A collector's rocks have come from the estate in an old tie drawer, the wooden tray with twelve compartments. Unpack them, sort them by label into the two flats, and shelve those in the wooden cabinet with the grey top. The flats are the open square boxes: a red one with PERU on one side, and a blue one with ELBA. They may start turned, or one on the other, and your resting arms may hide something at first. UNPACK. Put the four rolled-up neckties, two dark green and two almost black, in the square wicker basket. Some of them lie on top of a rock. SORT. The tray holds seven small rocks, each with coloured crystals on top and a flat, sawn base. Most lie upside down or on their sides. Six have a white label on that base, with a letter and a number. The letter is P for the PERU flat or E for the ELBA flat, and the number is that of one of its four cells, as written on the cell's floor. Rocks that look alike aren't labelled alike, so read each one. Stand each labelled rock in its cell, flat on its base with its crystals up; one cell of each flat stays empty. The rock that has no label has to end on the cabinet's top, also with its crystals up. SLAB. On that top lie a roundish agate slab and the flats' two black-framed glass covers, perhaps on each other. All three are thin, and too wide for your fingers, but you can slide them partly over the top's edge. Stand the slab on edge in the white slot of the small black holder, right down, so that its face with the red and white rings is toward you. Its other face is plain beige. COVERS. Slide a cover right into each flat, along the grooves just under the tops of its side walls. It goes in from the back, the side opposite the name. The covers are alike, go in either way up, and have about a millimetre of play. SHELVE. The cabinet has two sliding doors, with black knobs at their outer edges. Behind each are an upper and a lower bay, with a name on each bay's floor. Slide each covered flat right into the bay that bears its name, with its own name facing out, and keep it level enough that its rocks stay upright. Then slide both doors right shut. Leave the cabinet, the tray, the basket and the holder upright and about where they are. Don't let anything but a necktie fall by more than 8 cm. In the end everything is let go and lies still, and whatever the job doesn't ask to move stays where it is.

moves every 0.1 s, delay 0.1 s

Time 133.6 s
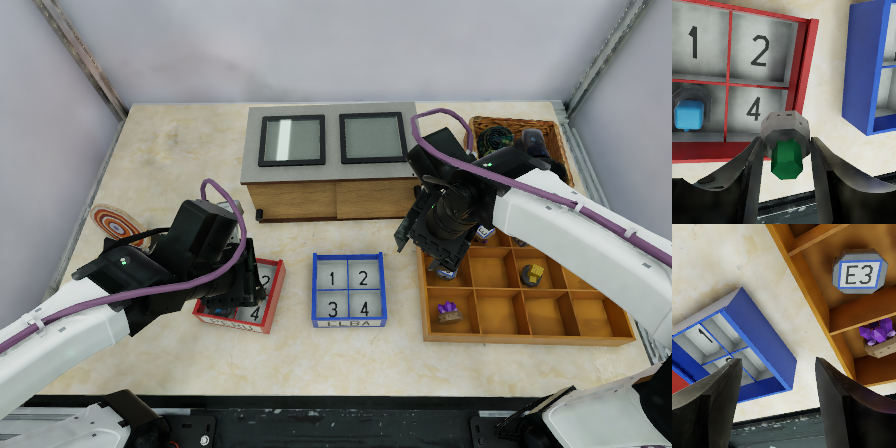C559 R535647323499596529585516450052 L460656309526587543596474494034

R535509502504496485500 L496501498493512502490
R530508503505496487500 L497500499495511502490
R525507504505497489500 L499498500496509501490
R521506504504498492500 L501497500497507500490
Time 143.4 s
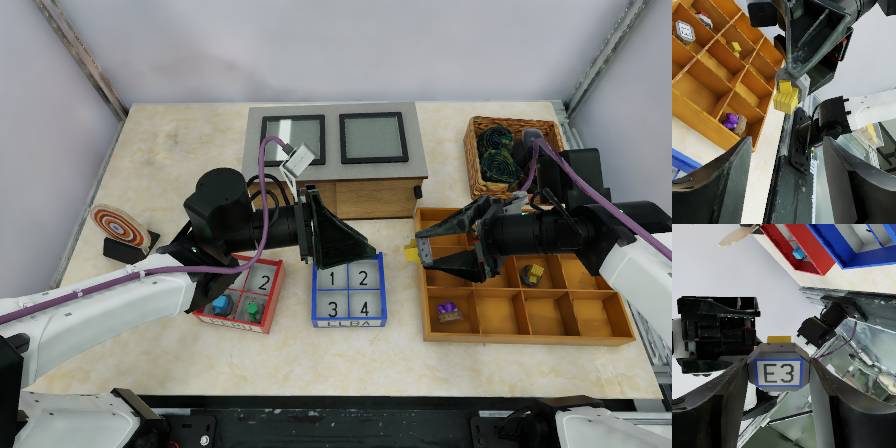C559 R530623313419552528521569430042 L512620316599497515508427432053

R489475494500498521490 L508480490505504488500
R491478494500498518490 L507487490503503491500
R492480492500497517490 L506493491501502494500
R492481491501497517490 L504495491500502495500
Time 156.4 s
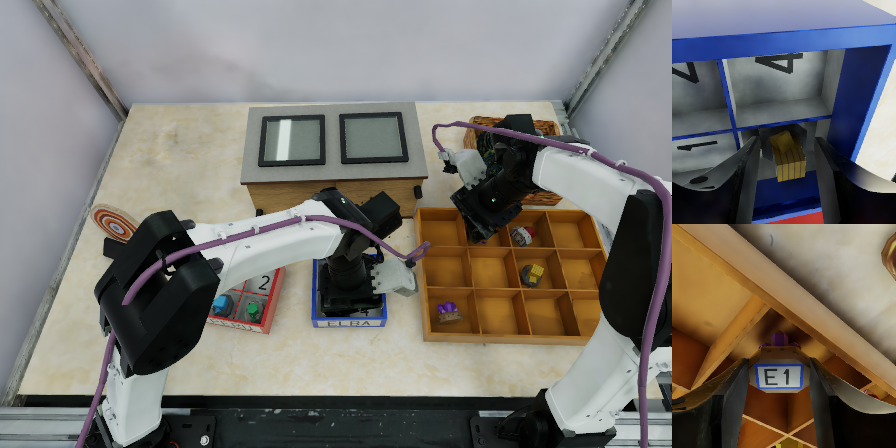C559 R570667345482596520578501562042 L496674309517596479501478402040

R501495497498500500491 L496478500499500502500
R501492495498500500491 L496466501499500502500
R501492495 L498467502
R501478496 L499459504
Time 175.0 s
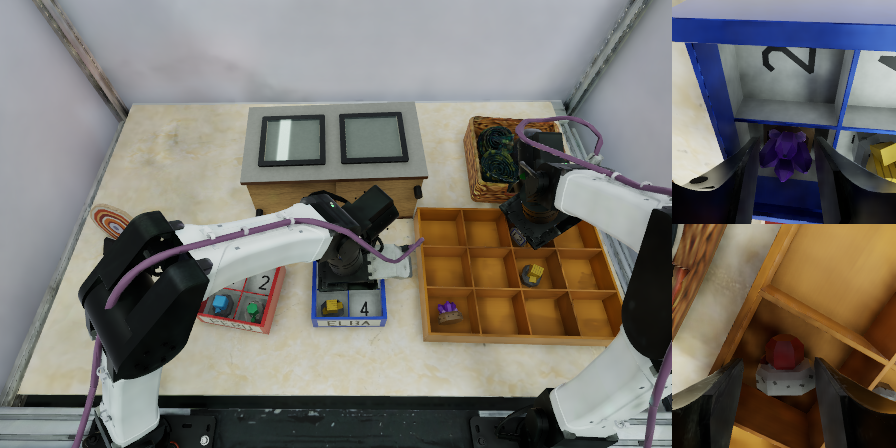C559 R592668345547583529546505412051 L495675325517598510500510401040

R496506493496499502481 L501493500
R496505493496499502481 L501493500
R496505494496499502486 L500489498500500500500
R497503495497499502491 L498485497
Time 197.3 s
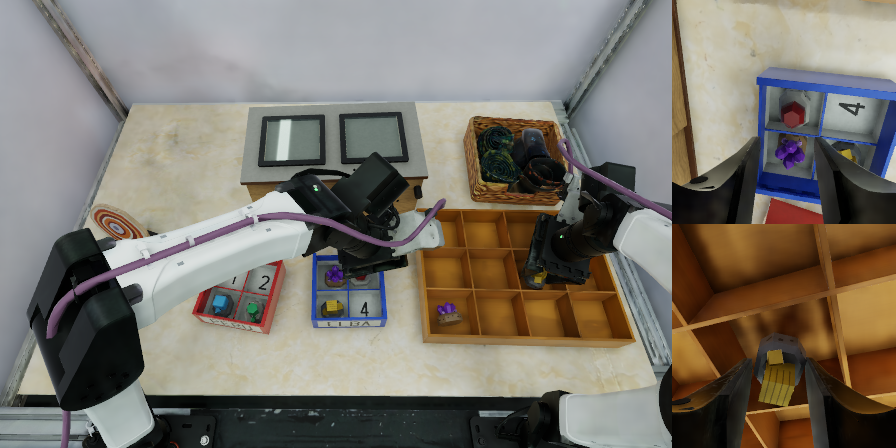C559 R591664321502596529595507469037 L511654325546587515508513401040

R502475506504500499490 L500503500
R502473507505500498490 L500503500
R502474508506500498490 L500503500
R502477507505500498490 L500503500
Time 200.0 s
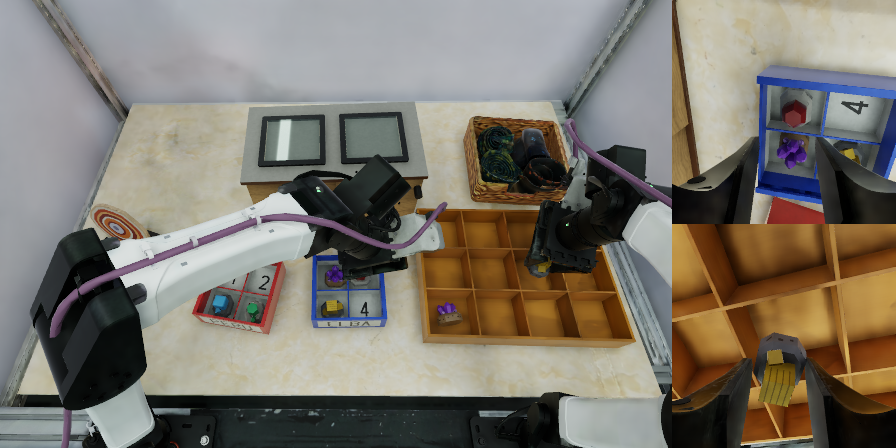C559 R586656322501595532597507477037 L510655324542589517505517402048

R467484498500489501490 L473495491510508516500
R465482497501488501490 L471491494512508516500
R465482497501489501490 L472491494512508515500
R459482496501486502490 L471491491512509516500
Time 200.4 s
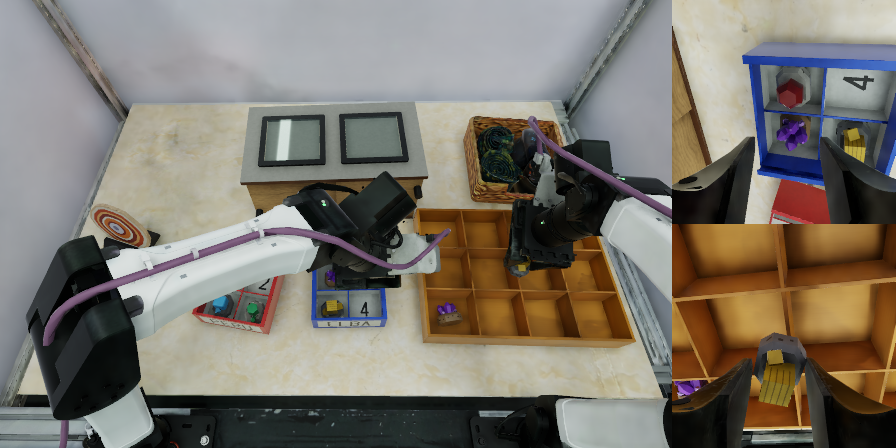C559 R574653322495595530599507492037 L504655322531592523494526404048

R459482496500487502490 L471491493512509516500
R458482496500486502490 L470492494512508516500
R454483495500485502490 L469492494512508517500
R454485494499485502490 L469491494512508517500
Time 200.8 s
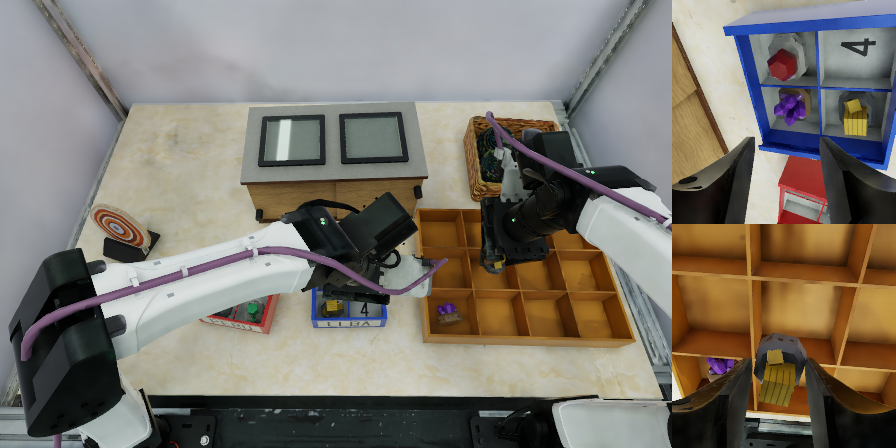C559 R562649323490595530599508509037 L499655320522593529483533407048

R455487493498485502490 L470491495513508518500
R454489493497485502490 L469491494513509518500
R454491493496485502490 L469490495513509518500
R454491492496485502490 L468490495513508518500
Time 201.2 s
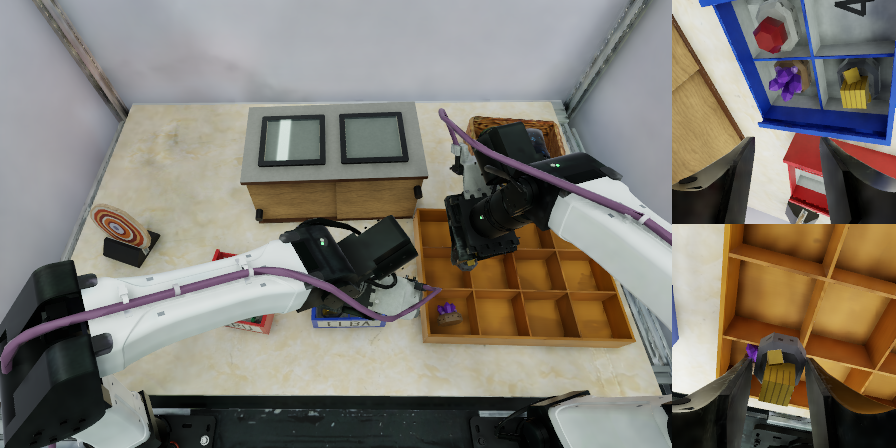C559 R550646322485595527597509524037 L494654318513592536473538412048

R454491492497485502490 L469489496513508518500
R453491492497484502490 L469489496513508518500
R453492492497484502490 L469490496513508518500
R452493492496483502490 L468489496513508519500
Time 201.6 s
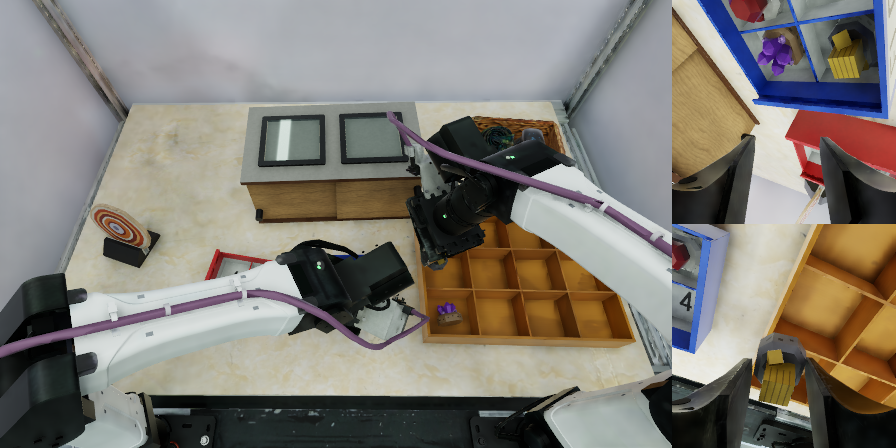C559 R534643322479595523590510542037 L488653316504589545460543419048

R452494491496483502490 L468489497514508519500
R454494490496483502490 L470488497514508518500
R454494490496481502490 L469488497514508519500
R454494489496480502490 L470487497514508519500
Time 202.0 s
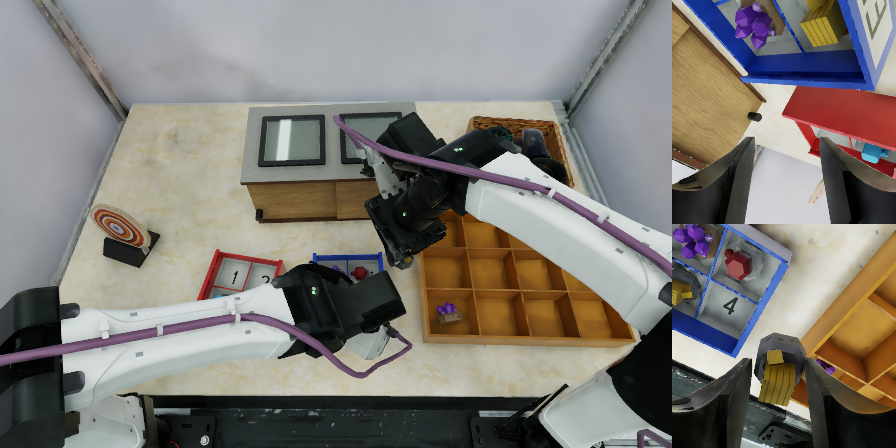C559 R521642322476595518584511553037 L483653314496585553449544426048

R455494490497480501490 L471487498514508518500
R455496489496480501490 L471487497514508519500
R455496488496480501490 L470487497515509519500
R456497488496480501490 L472486498515508518500
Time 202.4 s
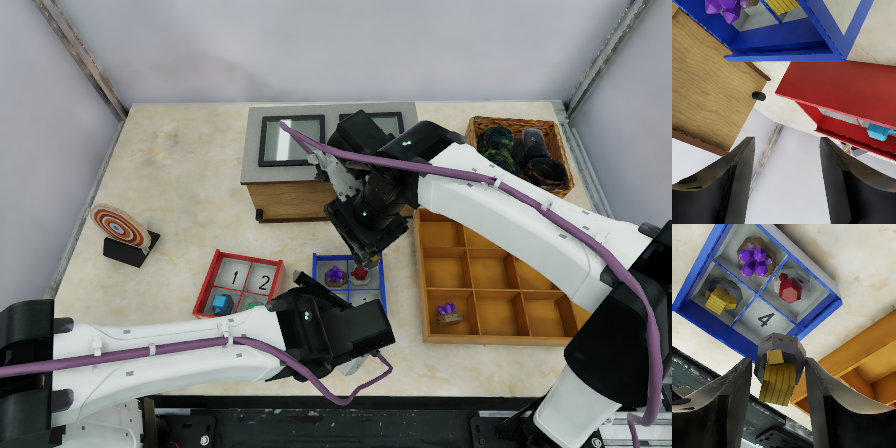C559 R507641322472595512573513567037 L477652312490578561438543435048

R458498487496480501490 L472486498515508518500
R462498486496481501490 L476485500514507516500
R468498487496483501490 L478485500513507515500
R474498488496485501490 L481486500512506514500
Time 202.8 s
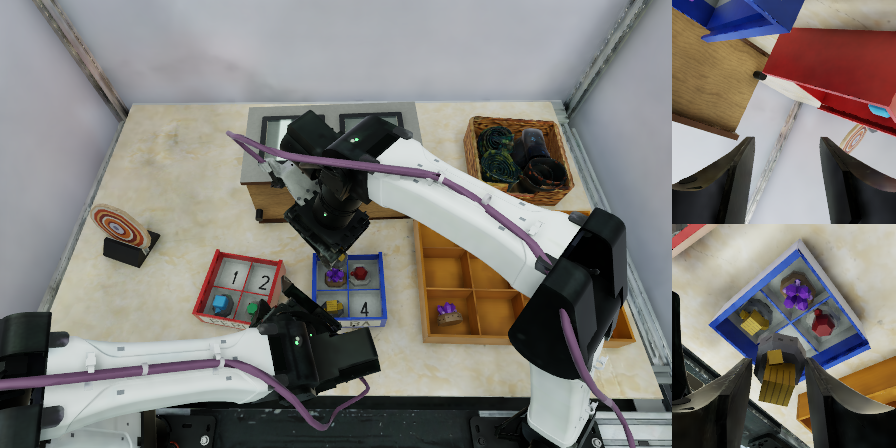C559 R494641322470595507561514578037 L471651310485571569428540443048

R483498488496489500490 L484486501510505511500
R486498488496490500490 L484487500511505512500
R488498488496491500490 L482487500511506513500
R487498489497491500490 L481487499511506513500
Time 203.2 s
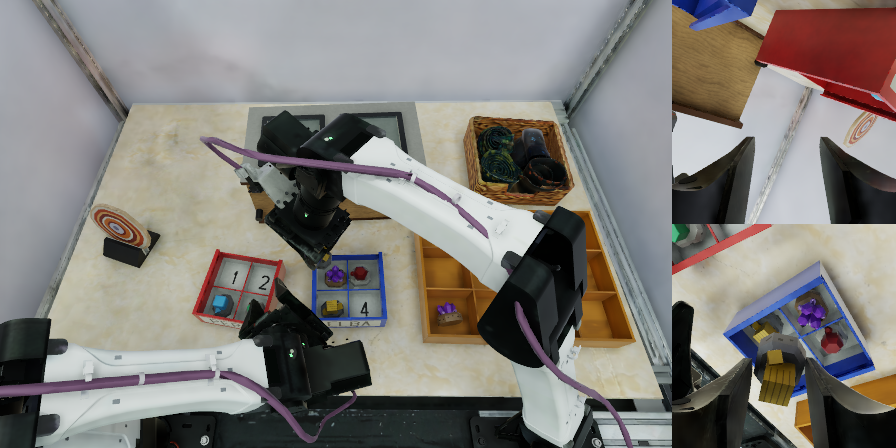C559 R489641322469595503554515583037 L468651309483566574423538448048

R487498488497492500490 L482487500511506513500
R489499488497493500490 L485486500511505511500
R493499489497494501490 L485487500510505511500
R496499490497495501490 L485487500510505512500
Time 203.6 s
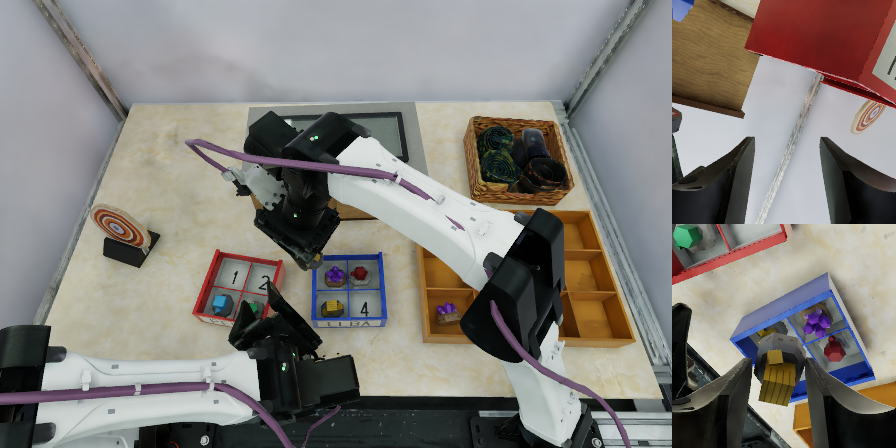C559 R486641322469595502551515585037 L466650308482560578419535454048

R498498490497496501490 L486487500510505511500
R498498491497497501490 L489487501509504509500
R498498491497497501490 L491488502507503508500
R498498491497497501490 L493488503506502506500
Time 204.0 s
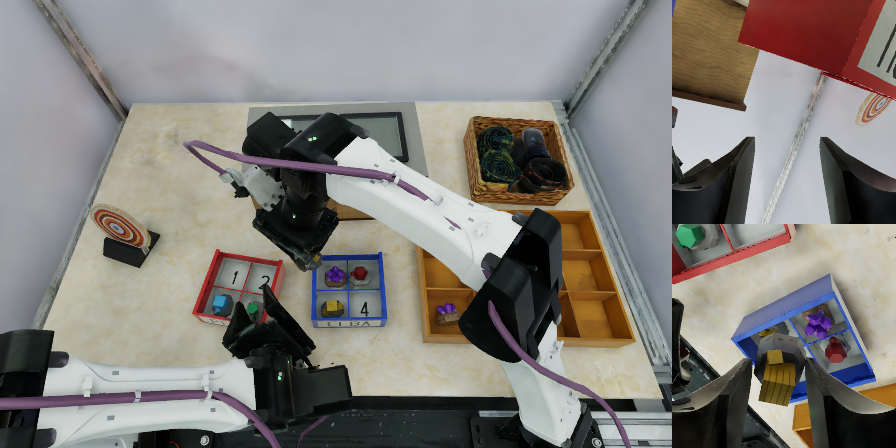C559 R486641321469595501550515585037 L464650308482557580416534457048

R498498492497497500490 L493488502506502506500
R498498494 L493489502505502506500
R498499496 L493490502505502505500
R499501498 L495493501503501505500
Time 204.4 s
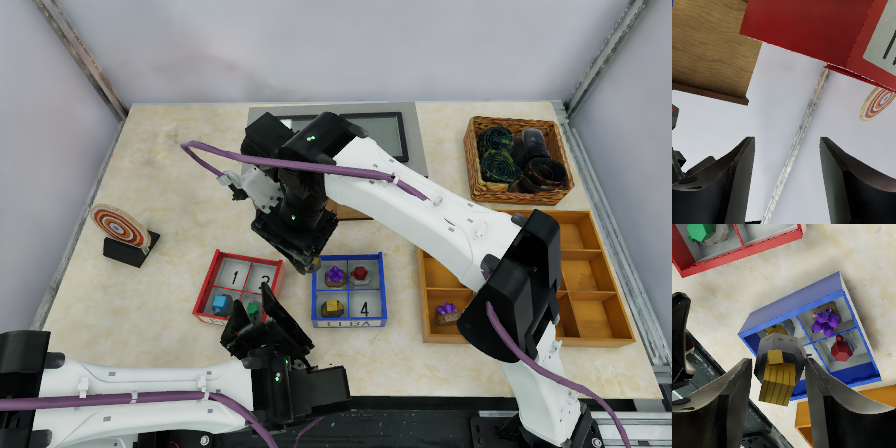C559 R485640320468595498548518586037 L463648308482554582415534459048

R501502500 L496496500502501504500
R501502501 L498499500
R500502501
hold
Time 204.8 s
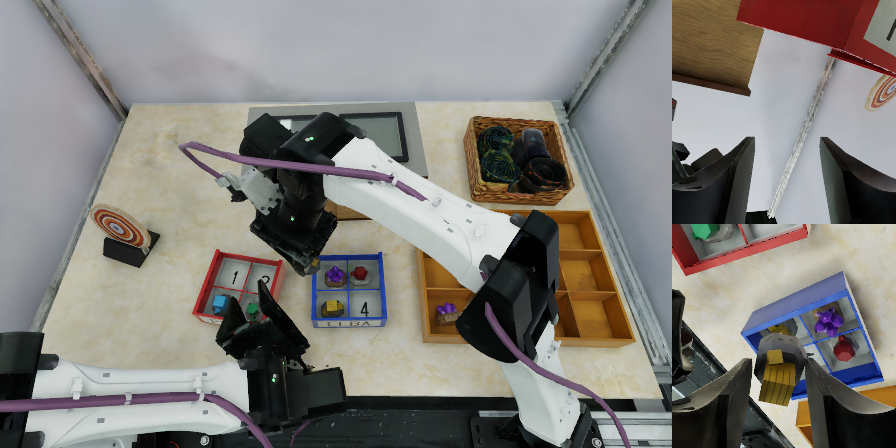C559 R485641319469595497547518586037 L462646308481551584414532461048

hold
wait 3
L500501497497500497500
L500500495495500495500
R500499501 L498498490489499489500
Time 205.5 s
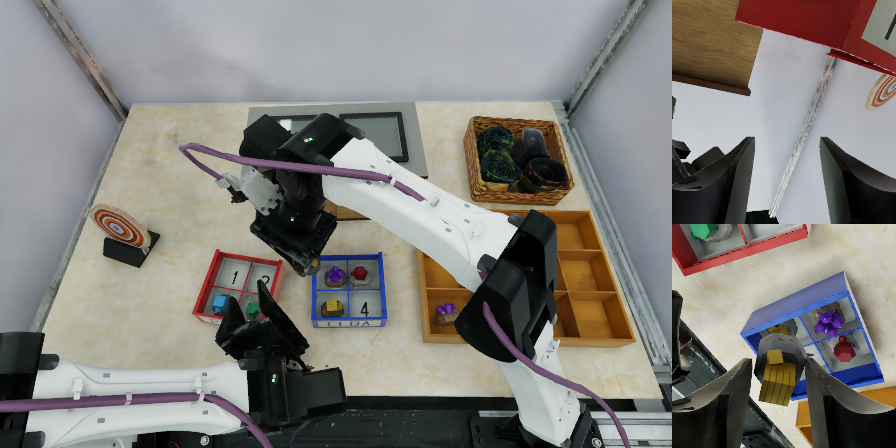C559 R485641319469595497547518586037 L462646308481551584414532461048

R501499501 L497498485484499484500
R495499501503498500490 L497498481480499480500
R489498501505495500490 L498500478478499478500
R476500503511490499490 L499501477477499478500
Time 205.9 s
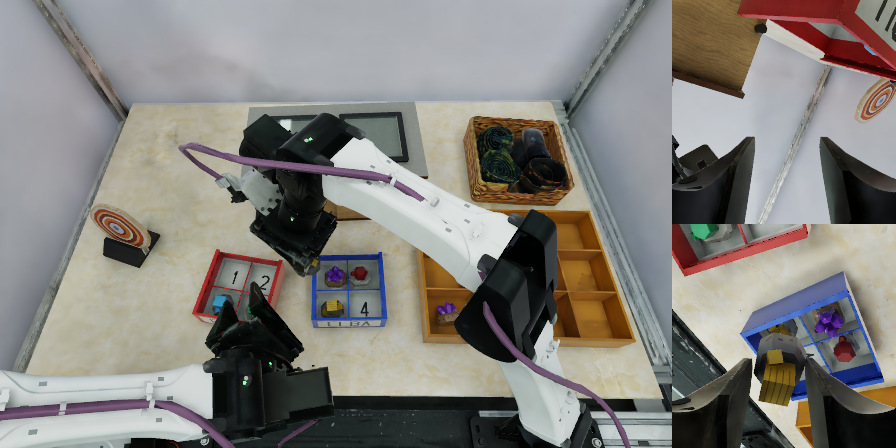C559 R483640320468595499546516587037 L460644304491565576420540456048

R466503502515485498490 L500502476476498477500
R462513502517482496490 L502501475476498477500
R463520503517482495490 L504500476476498477500
R476519506514486496490 L507499480481498481500
